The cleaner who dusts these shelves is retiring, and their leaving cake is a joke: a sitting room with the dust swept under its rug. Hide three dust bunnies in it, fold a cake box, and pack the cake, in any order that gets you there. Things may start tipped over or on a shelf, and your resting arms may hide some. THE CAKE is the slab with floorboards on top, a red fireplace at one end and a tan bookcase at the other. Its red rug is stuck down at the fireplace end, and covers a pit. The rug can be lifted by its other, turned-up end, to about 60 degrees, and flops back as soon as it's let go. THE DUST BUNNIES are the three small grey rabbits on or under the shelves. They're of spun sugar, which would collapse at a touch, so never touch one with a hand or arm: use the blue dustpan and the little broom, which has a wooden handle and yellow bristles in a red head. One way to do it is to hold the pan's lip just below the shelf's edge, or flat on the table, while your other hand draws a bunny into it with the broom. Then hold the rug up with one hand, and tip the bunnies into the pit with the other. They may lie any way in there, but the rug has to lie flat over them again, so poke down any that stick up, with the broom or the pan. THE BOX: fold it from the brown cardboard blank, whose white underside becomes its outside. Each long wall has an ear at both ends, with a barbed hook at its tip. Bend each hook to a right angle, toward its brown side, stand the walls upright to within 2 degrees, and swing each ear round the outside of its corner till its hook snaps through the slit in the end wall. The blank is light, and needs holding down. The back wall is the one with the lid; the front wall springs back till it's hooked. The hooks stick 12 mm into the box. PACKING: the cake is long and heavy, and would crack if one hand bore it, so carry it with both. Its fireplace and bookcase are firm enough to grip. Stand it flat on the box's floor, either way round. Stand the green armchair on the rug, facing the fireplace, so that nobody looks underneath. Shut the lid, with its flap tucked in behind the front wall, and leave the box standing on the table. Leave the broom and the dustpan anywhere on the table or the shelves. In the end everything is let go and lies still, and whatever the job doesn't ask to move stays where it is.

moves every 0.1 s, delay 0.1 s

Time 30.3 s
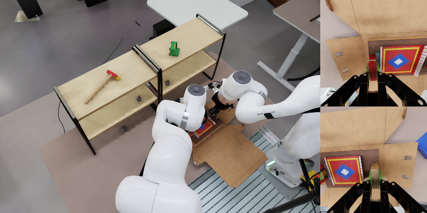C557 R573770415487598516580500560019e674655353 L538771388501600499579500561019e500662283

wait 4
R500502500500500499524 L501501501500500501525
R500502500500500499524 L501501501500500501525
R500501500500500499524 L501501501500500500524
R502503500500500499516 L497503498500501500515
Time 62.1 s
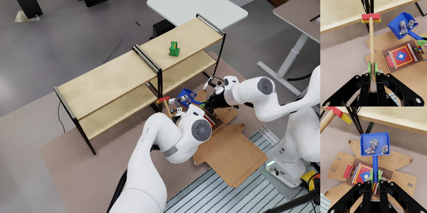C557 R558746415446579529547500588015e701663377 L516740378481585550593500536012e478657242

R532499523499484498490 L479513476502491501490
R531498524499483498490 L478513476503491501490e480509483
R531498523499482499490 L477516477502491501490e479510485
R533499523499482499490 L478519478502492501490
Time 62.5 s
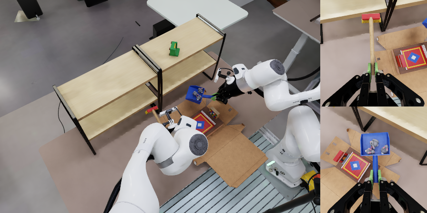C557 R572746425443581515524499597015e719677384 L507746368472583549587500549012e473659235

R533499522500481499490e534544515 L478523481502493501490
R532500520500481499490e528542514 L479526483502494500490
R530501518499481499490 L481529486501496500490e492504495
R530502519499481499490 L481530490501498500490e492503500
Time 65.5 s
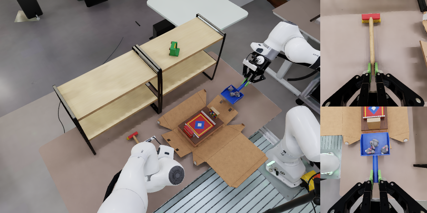C557 R615751447457584467438500579015e736708397 L488784358467581548582500558012e477657246

hold
hold
L500500500500499500514
L500500500500499500513
L500500500500500500512
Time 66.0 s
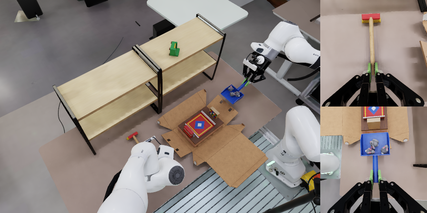C557 R615751447457584467438500579015e736708397 L488784358467581548581499558021e477657246

hold
hold
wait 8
L500484500
L500468500
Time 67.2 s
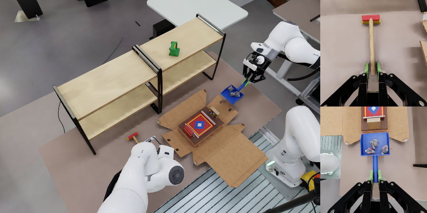C557 R615751447457584467438500579015e736708397 L488782358467581548582499558024e475658243

L505451503498499500500
L513448506497499501500
L531457520494499502500
L542469528493498502500e513490539
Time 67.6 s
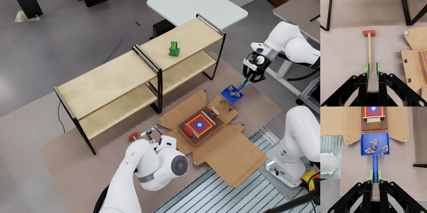C557 R615751447457584467438500579015e736708397 L493761362467582546581501558024e471660237

L546479533492498502500e527486551
L543478532493498502500
L535481527493498501500
L532483524494498501500
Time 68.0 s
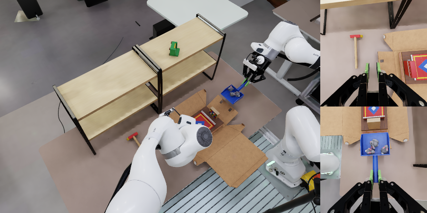C557 R615751447457584467438500579015e736708397 L511752375464586537580508559024e481656251

L527487519495498501500
L523489516495499501500
L518492512496499501500
L516493510497499501500
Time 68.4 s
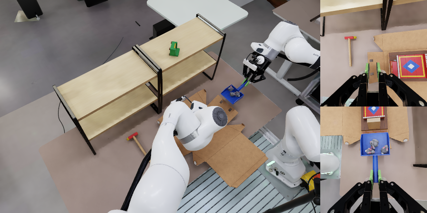C557 R615751447457584467438500579015e736708397 L521747383462587531579513560024e493655259

L513495507
L511495506498499500500
L509496505
L509496505498500500500
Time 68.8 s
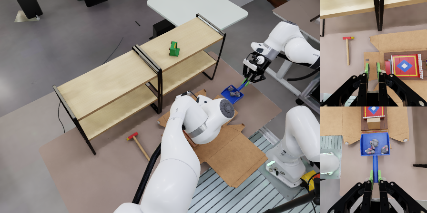C557 R615751447457584467438500579015e736708397 L525745386461587529578514560024e499655262

L506499502
L503500499
L501501498
L502501498
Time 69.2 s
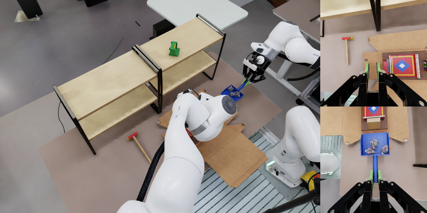C557 R615751447457584467438500579015e736708397 L526744387461588529578515560024e501655263

L502501498
L502501498
hold
hold
hold
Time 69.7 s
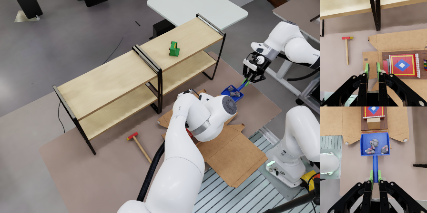C557 R615751447457584467438500579015e736708397 L526744386461588528578515560024e501655263

L500499500e501500501
L501497501e500500501
L503493503500499499500e499500501
L505489504501499498500e497500501
L505485505501500497500e495500500
L506484505502500496500e492500500
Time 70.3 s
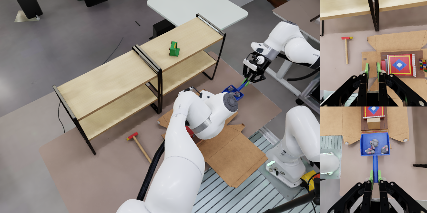C557 R615751447457584467438500579015e736708397 L528740388463588529578512561024e500655264

L506482506501499495500e491500501
L508482506501499495500e491501503
L508481507501499495500e491501505
L509483507500499494500e490502506
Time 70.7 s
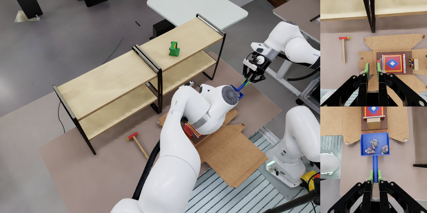C557 R615751447457584467438500579015e736708397 L532733391470590531579505562024e496655265

L508484508500499493500e490503509
L509486509499499493500e490503511
L509489509498499494500e491504514
L510493509497499494500e492506517
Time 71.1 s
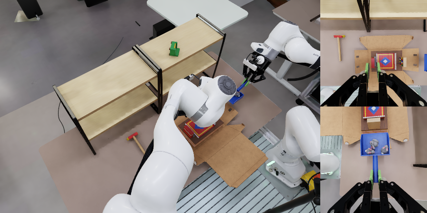C557 R615751447457584467438500579015e736708397 L535728394479593529578498563024e493657269

L511497510497499494500e494506518
L511502510496499494500e496508521
L512506510495499495500e499509523
L513510510494499496500e502510525
